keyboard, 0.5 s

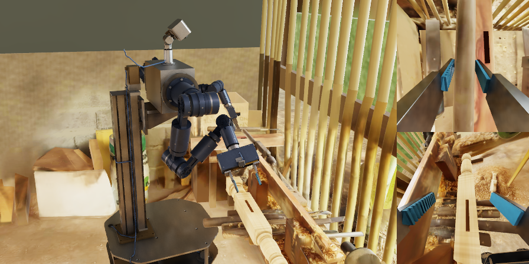R 199 710 1321, 30 65 -69, -95 24 -19, 91. L 255 799 2267, 42 90 -10, 6 -14 -99, 33. Base. Head -6 52. Camera 914, 0 34 94, 100 0 0

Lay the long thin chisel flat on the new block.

R> x1 L> d63 f5 s36 e13 x33
